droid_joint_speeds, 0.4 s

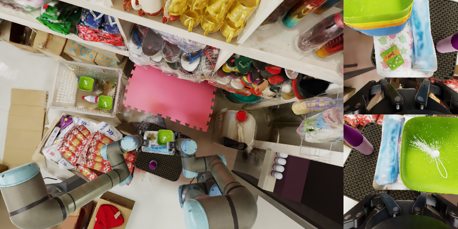R joints 92 -80 157 -168 -80 96, 258 -285 367, 1 18 -98, 100 -6 0, 76. L joints 17 -54 107 -148 -93 -147, 295 -70 367, -3 -10 -99, -97 25 0, 77. Camera 366 -223 1629, 6 -4 -100, -8 -100 4

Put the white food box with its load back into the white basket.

[-0.07, -0.03, 0.04, 0.01, 0.00, -0.07, 0.14, 0.01, -0.01, 0.02, 0.00, 0.00, 0.00, 0.13]
